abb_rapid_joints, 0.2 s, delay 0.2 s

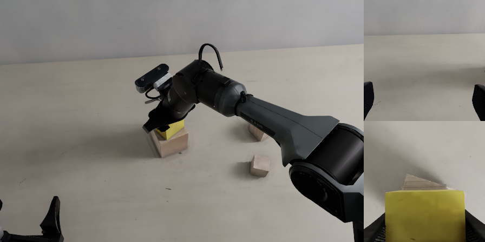R joints 41 125 -103 1 51 -1, 401 36 122, 28 25 -93, 64 -76 -1, 59. L joints -6 0 1 4 20 -1, 176 296 187, 96 -2 -27, -3 -100 -3, 100. Camera 0 23 710, 55 -3 -84, -6 -100 0
T_ROB_R: MoveAbsJ [41.1,125.0,-103.3,0.8,51.1,-0.9], vmax, fine, tool0;
T_ROB_R: g_MoveTo 58.9;
T_ROB_L: MoveAbsJ [-6.2,0.3,1.3,4.1,20.2,-1.4], vmax, fine, tool0;
T_ROB_L: g_MoveTo 99.8;

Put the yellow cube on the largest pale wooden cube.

T_ROB_R: MoveAbsJ [41.2,125.0,-103.3,0.7,51.1,-0.8], vmax, fine, tool0;
T_ROB_R: g_MoveTo 89.1;
